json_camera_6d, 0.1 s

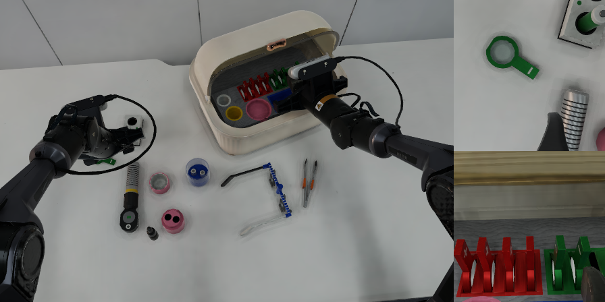R 151 -160 878, -35 -53 77, 92 -36 17, 11. L -247 -5 857, 0 11 99, 96 -29 4, 53. Camera 896, 0 -44 -90
{"right": {"position": [0.151, -0.160, 0.878], "rotation": [-0.189, -0.766, -0.614, 0.919, -0.359, 0.165], "gripper": 0.011}, "left": {"position": [-0.247, -0.005, 0.857], "rotation": [-0.295, -0.950, 0.106, 0.956, -0.292, 0.037], "gripper": 0.053}}

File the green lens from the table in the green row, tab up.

{"right": {"position": [0.151, -0.160, 0.878], "rotation": [-0.189, -0.766, -0.614, 0.919, -0.359, 0.165], "gripper": 0.010}, "left": {"position": [-0.297, -0.006, 0.896], "rotation": [-0.464, -0.851, 0.246, 0.885, -0.433, 0.170], "gripper": 0.053}}
